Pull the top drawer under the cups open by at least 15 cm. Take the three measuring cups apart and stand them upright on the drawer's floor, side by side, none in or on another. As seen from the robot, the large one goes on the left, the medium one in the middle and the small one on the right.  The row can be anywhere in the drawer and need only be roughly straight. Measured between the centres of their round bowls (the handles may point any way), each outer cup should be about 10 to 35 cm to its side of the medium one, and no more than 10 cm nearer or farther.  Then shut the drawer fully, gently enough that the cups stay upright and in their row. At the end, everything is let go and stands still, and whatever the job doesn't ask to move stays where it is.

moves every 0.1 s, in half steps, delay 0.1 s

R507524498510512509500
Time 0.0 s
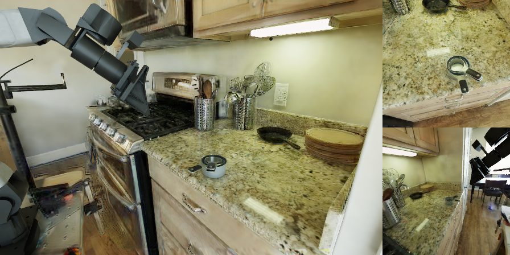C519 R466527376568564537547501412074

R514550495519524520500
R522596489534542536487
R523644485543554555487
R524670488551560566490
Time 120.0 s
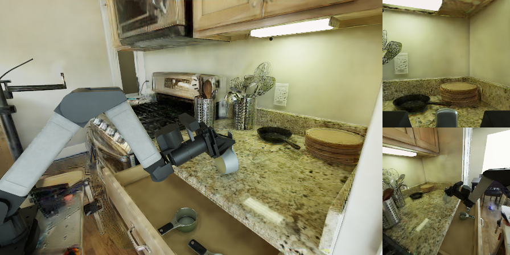C519 R531557392587469537539501408024

R489528493495502509500
R489526493495502509500
R489528493495502509500
R491526495496500507500
R494526498496500505500
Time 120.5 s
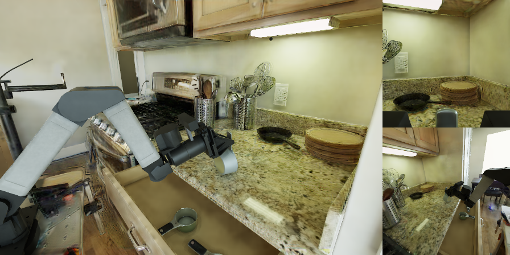C519 R530557392588470537539501408024

R496524499496500505500
R498524499496500505500
R499524498496500505500
R499524498496500505500
R499524498496500505500
R499524498496500505500
R499524498496500505500
R499524498
R499524498
R499524498
R499524498495500509509
R497524497494500515500
R497522497491500518500
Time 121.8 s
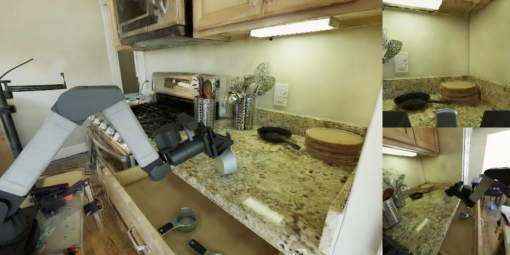C519 R529558392588471537539501408025

R497520497491500518500
R497520497491500518500
R497518497491500518500
R496516499490500520500
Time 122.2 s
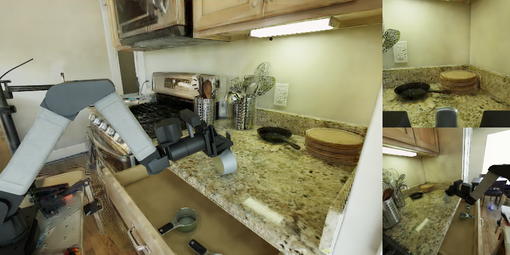C519 R529559392590480538539501408025

R498512499490500522500
R498512499490500522500
R500506500490500520500
R502502501490500520500
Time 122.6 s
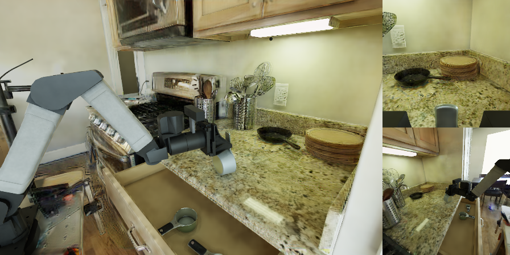C519 R528561391592497539539501408025

R504500501490500520500
R504498501490500520500
R504496501490500520500
R504492501490500520500
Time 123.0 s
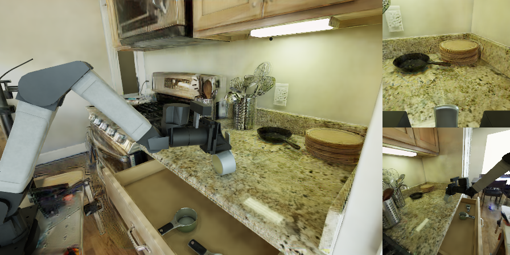C519 R528562391591511539539501408025

R506492502491500518500
R506488502491500518500
R505488504491500518500
R505486504491500516500
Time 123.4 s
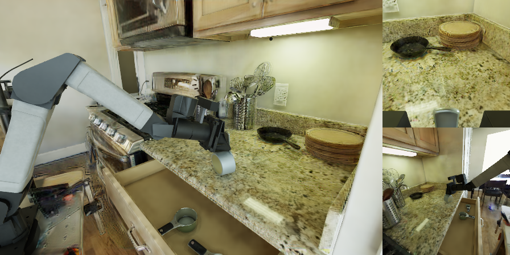C519 R527564391588530537539501408025

R507484504492500514500
R509482505492500514500
R511482505492500514500
R514480508494500513500
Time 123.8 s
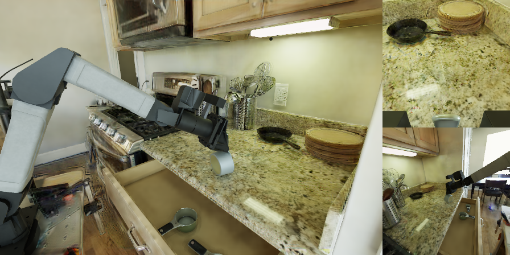C519 R525565390582545535538501408025

R520480510495500509500
R520478510496500507500
R520476510496498505500
R522474510497498503500
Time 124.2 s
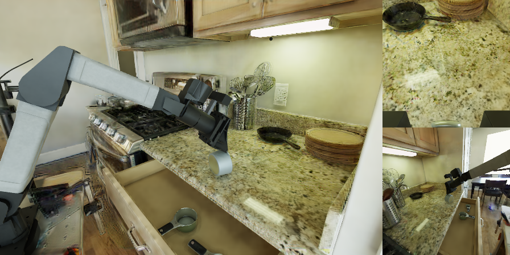C519 R524565390576557532538502408025

R524474511497498503500
R524474511
R526474511502500492500
R526474511503500488500
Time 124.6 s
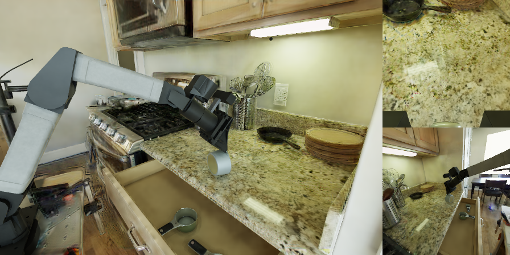C519 R524565389571563531538502408025

R524474511503500488500
R524474511503498490500
R524476511503498490500
R522476510503498490500
R517476507503500490500
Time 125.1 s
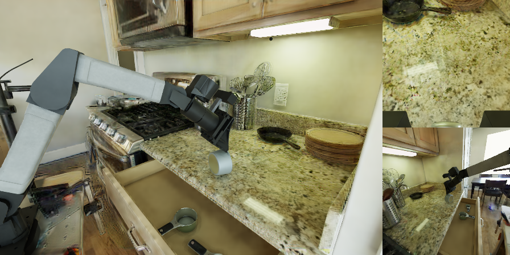C519 R525565390572563531538502408025

R513476506502500492500
R509478505502500492500
R507478504502500494500
R506478502
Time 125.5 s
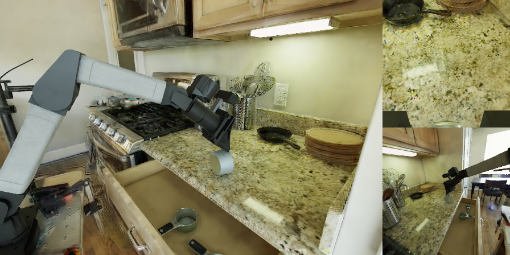C519 R526564390572562531538501408025

R504480501
R502486501
R500492500
R499492498
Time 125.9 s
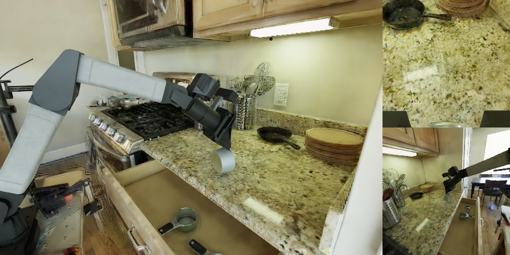C519 R527563391573560531538501408025

R501492498
R501492498
R500492500
R498494499
R498494499
R499496498
R499496498
R498496499
R498496499
R498496499
R498496499
R498496499
R498496499
R498496499
R498502499
R498508499
R498510499
R499512498
R497514497
R496516499
R494516498499498502514
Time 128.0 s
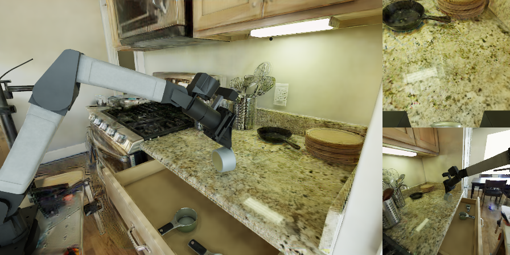C519 R528562391574559531538501408025

R496516499499500502509
R496514499
R496512501
R496508499
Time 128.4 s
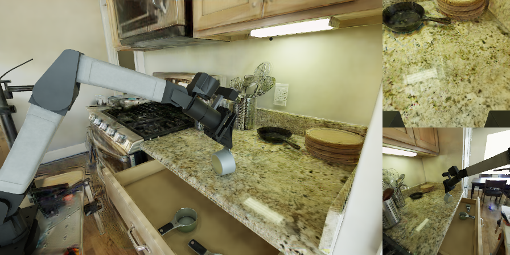C519 R528562391574559531538501408033

R498502499
R500498500
R504492501
R508488502
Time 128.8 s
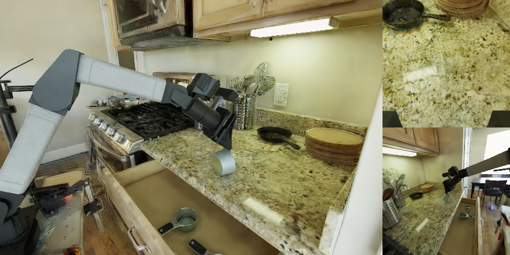C519 R527563391573560531538501408034

R509490505
R505498504
R506500502
R506500502
R506500502
R504502501
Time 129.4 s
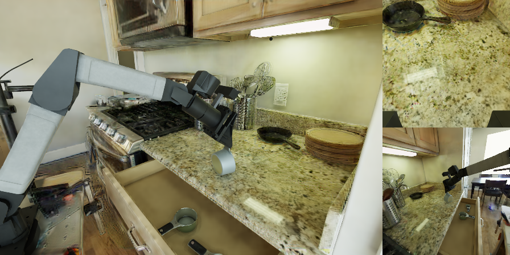C519 R528561391574560531538501408034

R502506501
R502510501
R502510501
R501510502
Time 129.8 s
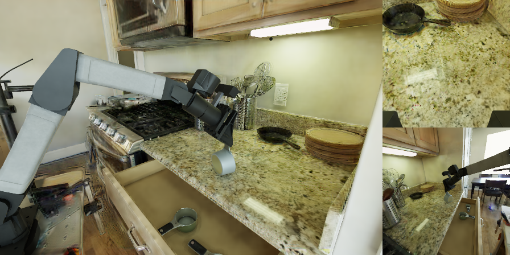C519 R528560391574559531538501408034

R499512502
R500514500
R500514500
R500512500499500502495
R500512500499500502495
R500510500499500502493
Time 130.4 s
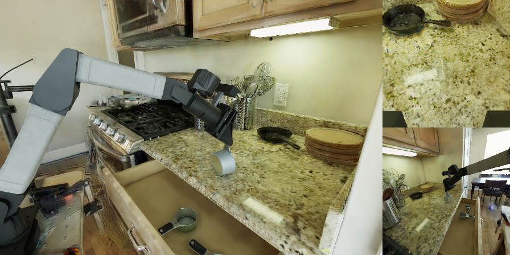C519 R528560391574559531538501408028

R500508500499498502493
R500506500500500500493
R499506502500500500495
R498506501499498502495
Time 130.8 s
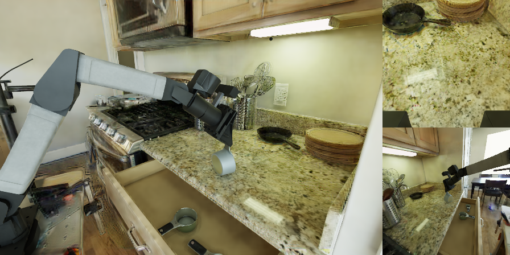C519 R528560391574559531538501408024

R498506499499500502506
R500506500
R500504500
R500506500
R500504500
R498504499
R498490499
R498476499
R498466499502500494500
R498458499506500485500
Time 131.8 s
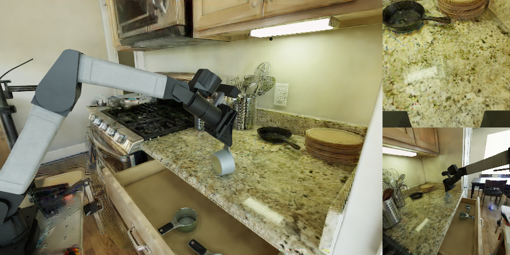C519 R528560391573561531538501408024

R498458499509500475500
R487462494512500470500
R478460490513500468500
R476462489513500468500
